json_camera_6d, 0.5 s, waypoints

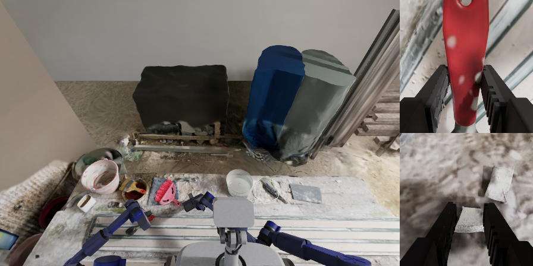R -61 467 1339, -24 19 95, 88 -36 29, 19. L -334 543 1185, 6 65 76, 57 60 -56, 22. Camera 1318, -2 -68 -74
{"right": {"position": [-0.061, 0.467, 1.339], "rotation": [-0.403, -0.912, 0.082, 0.884, -0.364, 0.294], "gripper": 0.019}, "left": {"position": [-0.334, 0.543, 1.185], "rotation": [0.819, -0.468, 0.333, 0.571, 0.599, -0.562], "gripper": 0.022}}

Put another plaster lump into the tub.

{"right": {"position": [-0.048, 0.437, 1.313], "rotation": [-0.414, -0.905, 0.101, 0.884, -0.374, 0.279], "gripper": 0.000}, "left": {"position": [-0.334, 0.543, 1.186], "rotation": [0.820, -0.466, 0.332, 0.569, 0.599, -0.563], "gripper": 0.000}}
